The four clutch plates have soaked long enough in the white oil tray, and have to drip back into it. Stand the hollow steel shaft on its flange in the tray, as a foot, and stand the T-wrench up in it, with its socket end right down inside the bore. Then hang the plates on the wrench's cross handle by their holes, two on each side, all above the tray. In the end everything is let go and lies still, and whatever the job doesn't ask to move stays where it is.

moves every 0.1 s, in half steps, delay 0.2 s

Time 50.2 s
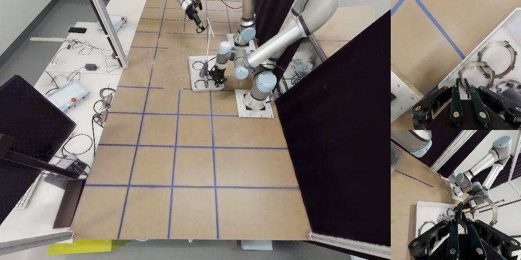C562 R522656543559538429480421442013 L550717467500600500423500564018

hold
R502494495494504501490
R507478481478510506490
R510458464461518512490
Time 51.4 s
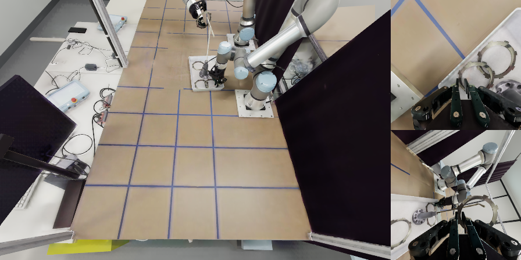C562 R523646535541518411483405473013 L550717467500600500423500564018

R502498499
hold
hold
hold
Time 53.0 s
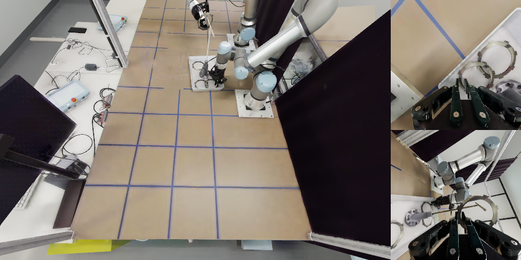C562 R526645528537517409482405475013 L550717467500600500423500564018

R518498454500506500490
R514500460
R513504461
R510508460
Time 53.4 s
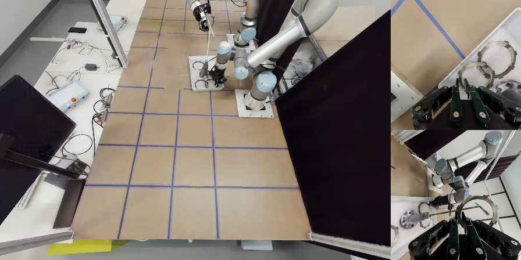C562 R528645522535517408482405475013 L550717467500600500423500564018

R509512458
R507512463
R506510471
R505510478
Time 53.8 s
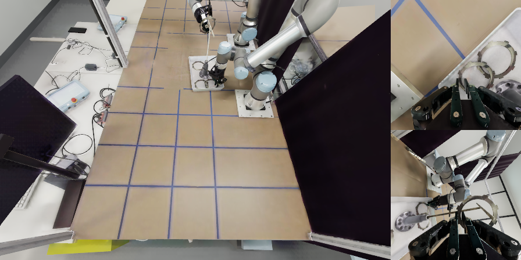C562 R529646518534517408482405475013 L550717467500600500423500564018

R502510486500502500517
R502508490500502500517
R500508496500502500517
R501508497500500500517
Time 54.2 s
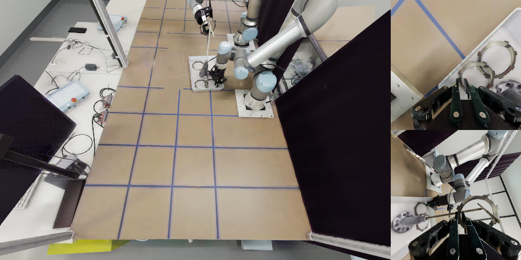C562 R529647516533518407482405475013 L550717467500600500423500564018

R498506510500500500509
R497506521
R494504534
R495504531
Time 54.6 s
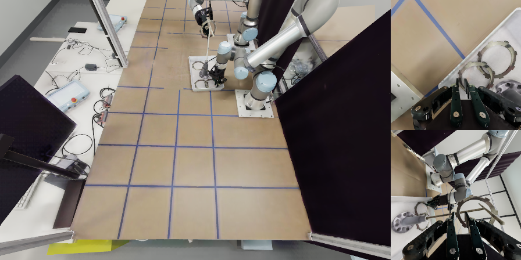C562 R529648516533518407482405475030 L550717467500600500423500564018

R495504531499500498520
R494506529499500498520
R492506535499500498540
R491506537500500500540
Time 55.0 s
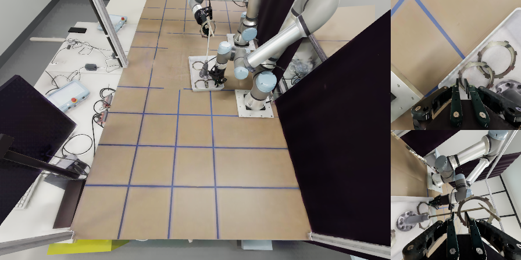C562 R529648519533518407482405475030 L550717467500600500423500564018

R492504539500500500540
R492504539500500500537
R493504537500500500523
R492502535500500500517
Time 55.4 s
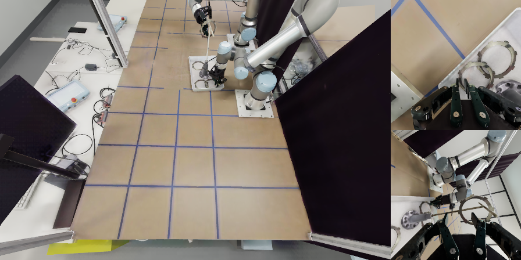C562 R528649524533517407481405475070 L550717467500600500423500564018

R494502529500500500505
R494502525
R493502523
R495502522
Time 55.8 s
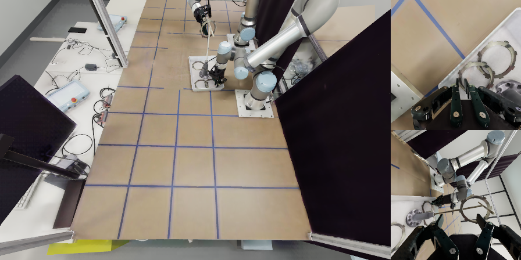C562 R527649528533518407482405475088 L550717467500600500423500564018

R494502520
R496502520
R495502518
R496502515
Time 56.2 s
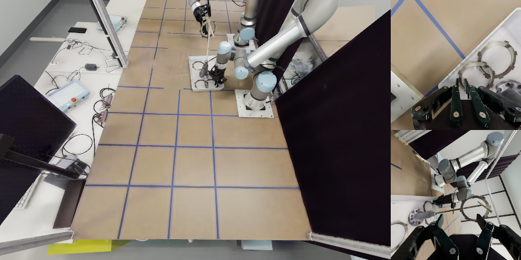C562 R527649531533518407482405475088 L550717467500600500423500564018

R496502515
R495502513
R497502512
R496502511
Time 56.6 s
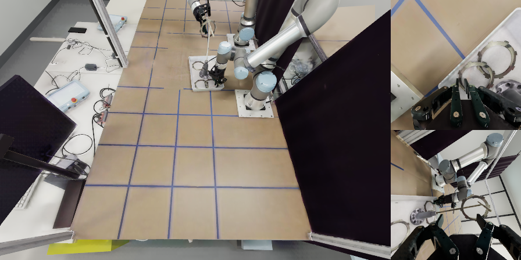C562 R526649533533518407482405475088 L550717467500600500423500564018

R498502510
R497500508
R497500508
R497500508
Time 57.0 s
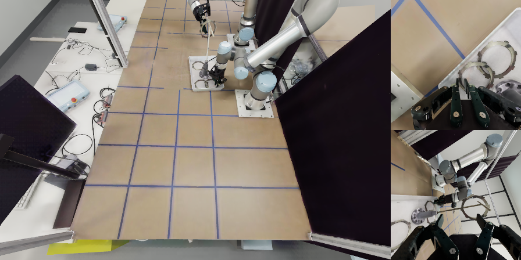C562 R526650534533518407482405475088 L550717467500600500423500564018

R497502508
R497502508
R497502508
R497502508
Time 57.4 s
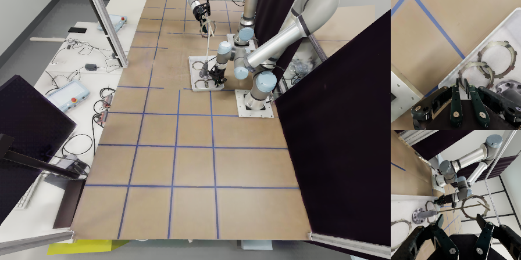C562 R526649535533518407482405475088 L550717467500600500423500564018

R497500508
R497500508
R498500505
R497500504
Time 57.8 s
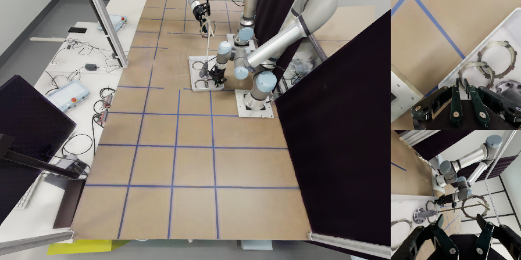C562 R526650536533518407482405475088 L550717467500600500423500564018

hold
hold
hold
hold
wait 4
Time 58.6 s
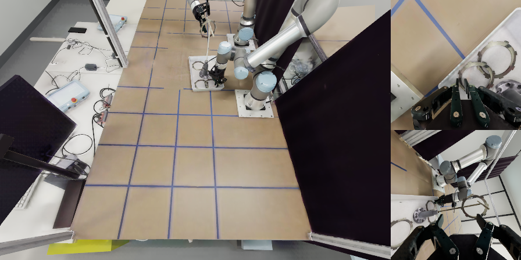C562 R526650536533517407481405475088 L550717467500600500423500564018

L489494496500502500500
L460476486498508501500
L418444468497514499500
L374406444497522499500
L339366417496530497500
L321330388497538495500
L357358404497530495500
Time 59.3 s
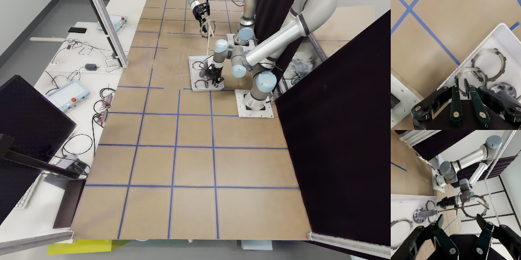C562 R526650536533517407481405475088 L539710463501600499427501569018

L362336386497534495500
L376320373497534495500
L405354397497528495500
L415340385499528494500
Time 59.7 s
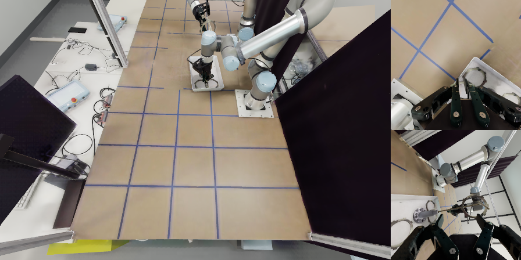C562 R526650536533517407481405475088 L521691450503600498438503578018

L431340387499528494500
L444346391500526496500
L459372409500522496500
L475412437501516497500
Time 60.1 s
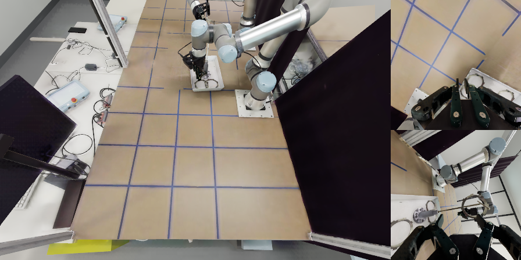C562 R526650536533517407481405475088 L511671436505600497448505585018

L487446462501510497500
L492472479
L496486491
L497494495
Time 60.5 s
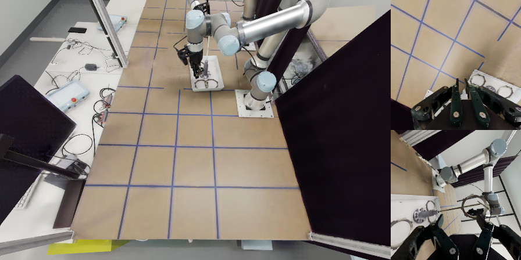C562 R526650536533517407481405475088 L508661429506600497453505588018

L498498496
L499498498
hold
L484482490500502500500
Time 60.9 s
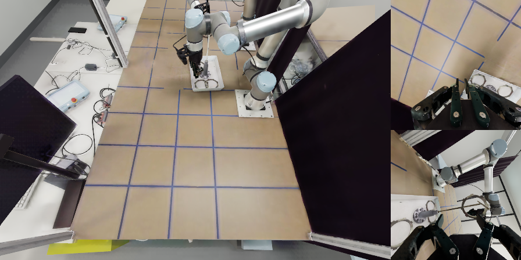C562 R526650536533517407481405475088 L508660428506600497454505589018

L454444464499510498500
L428406437500518496500
L423396430500520496500
L440418442501516497500
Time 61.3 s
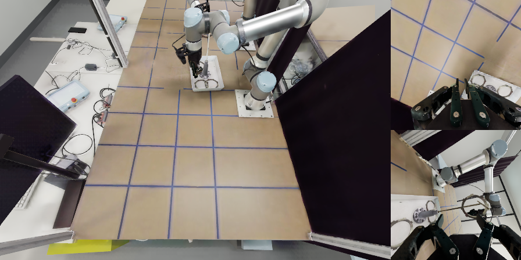C562 R526650536533517407481405475088 L504656426506600497456506590018

L460446461501512497500
L479470479500506500500
L491486491
L496494495
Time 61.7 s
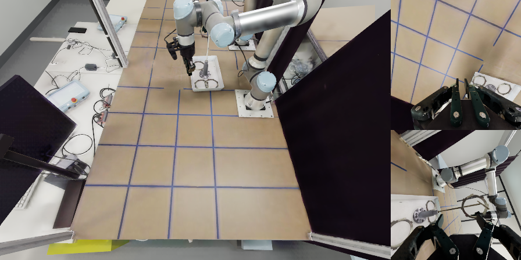C562 R526650536533517407481405475088 L497647419508600497462506592018

hold
hold
hold
hold
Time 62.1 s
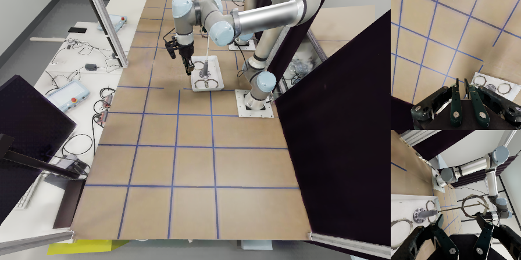C562 R526650536533518407481405475088 L497646419507600496463506593018

R495512504
R490522507503498501500
R485532511504498503500
R483538515504496505500
R479542517506496504500
R479544517506496504500
R482536513504498505500
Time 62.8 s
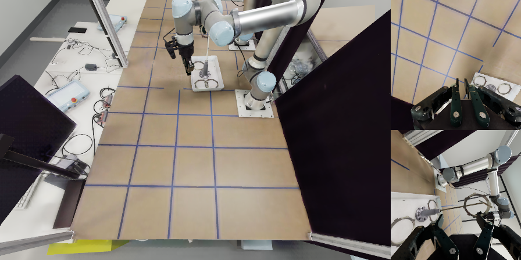C562 R524653537534519408483405474088 L497646419507600496462506592018

R483538510508494507486
R484540508512492512486
R483544506518490516486
R484544503519488517490
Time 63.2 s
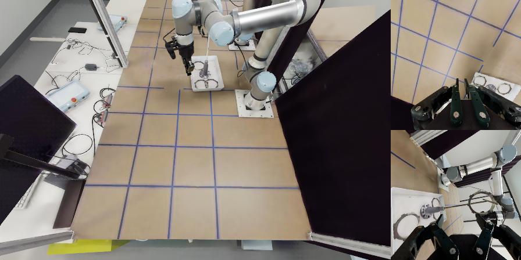C562 R522657539535522409485405472088 L497646419507600497462506592018

R485546501523486520489
R484546499524486522490
R484548499526484523490
R488540497520486519490
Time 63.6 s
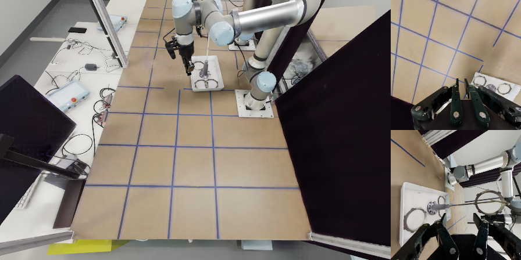C562 R520663539537533413495407463074 L497646419507600496462506592018

R488540497523486520490
R488540497524486522491
R488542497525484521491
R486546498527482525490
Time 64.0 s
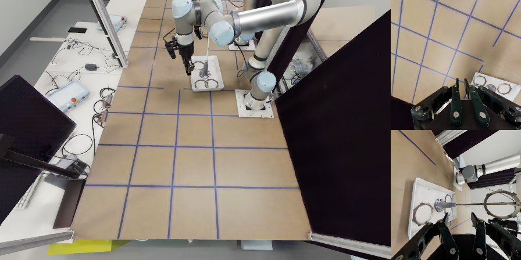C562 R518668539539544419505411454064 L497646419507600496462506592018

R485546496530482526491
R485544496528482527492
R485546496531482528484
R485546496531482528485
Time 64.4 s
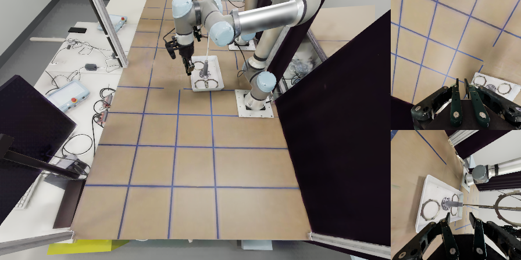C562 R517674538540557428518418445054 L497646419507600497462506592018

R488542497528482527491
R488544497528482527484
R488544497531482528491
R488542497528482527492
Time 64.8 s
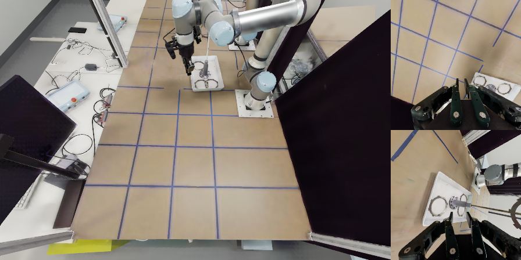C562 R515679538538570439531428437039 L497646419507600496462506592018

R487542495530482526484
R487544495531482528491
R489542496528482527492
R489544496528482527492
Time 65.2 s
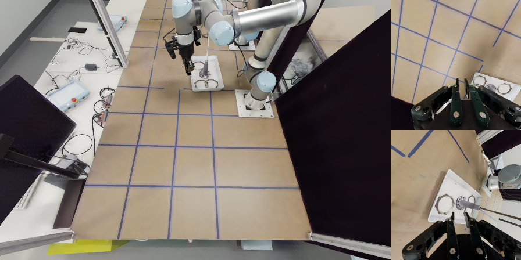C562 R514684538533580451543440432031 L497646419507600496462506592018

R489546496528482527500
R489546496527482525500
R487548495530482526500
R487548495530482526500
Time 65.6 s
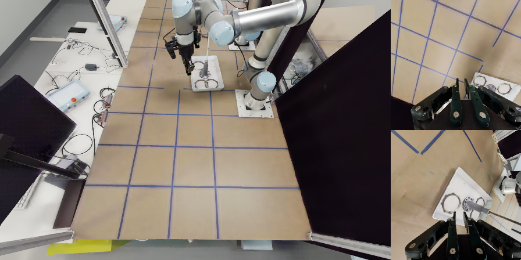C562 R512689537527589463554454430023 L497646419507600496462506592018

R487548495530482526500
R487548495527484525500
R489550494527484525500
R489550496527484525500
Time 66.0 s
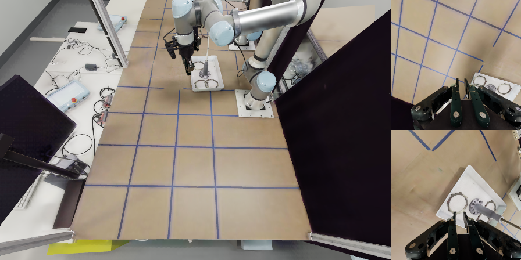C562 R511695536519595476564469430023 L497646419507600496462506592018

R492542497523486520500
R492542497522488518500
R492542497519488517500
R492544497519488517500
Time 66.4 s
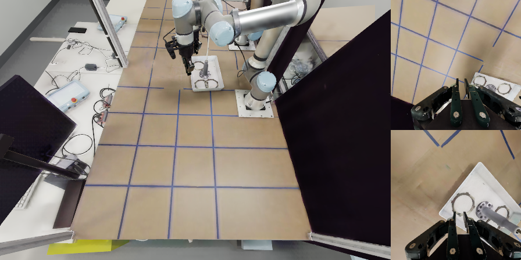C562 R509700536511599487571483431023 L497646419507600496462506592018

R492544497518488516500
R492538497518490514500
R495536498513492509500
R496534497508496507500
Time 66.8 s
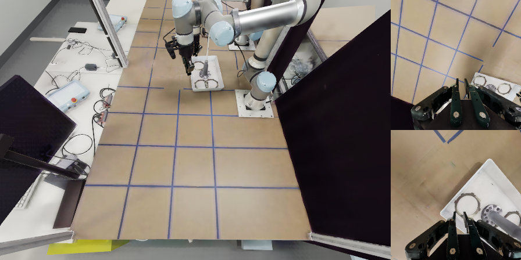C562 R508705536505600495575493434023 L497646419507600496462506592018

R497532499504496505500
R497530499
R499528498
R499526498503498501500
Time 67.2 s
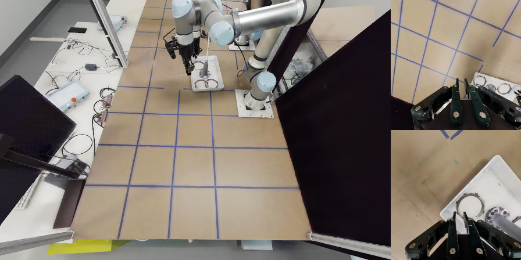C562 R508708535502600498576497435023 L497646419507600496462506592018

R499524498
R499522498
R500520500
R500518500
